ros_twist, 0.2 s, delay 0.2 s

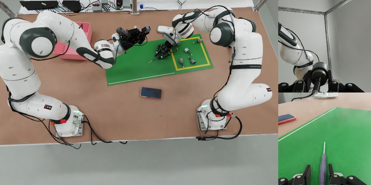R 467 -169 17, -57 70 -42, 78 63 -1, 34. L 424 -47 366, 14 -83 54, -9 53 84, 32. Camera -174 26 1018, 31 -2 -95, -4 -100 1

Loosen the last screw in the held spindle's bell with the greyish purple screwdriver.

right_twist: {linear: {x: 0.002, y: -0.001, z: 0.000}, angular: {x: 0.02, y: 0.00, z: 0.00}}
right_gripper: {position: 0.034}
left_twist: {linear: {x: 0.000, y: 0.000, z: 0.000}, angular: {x: 0.00, y: 0.00, z: 0.00}}
left_gripper: {position: 0.000}
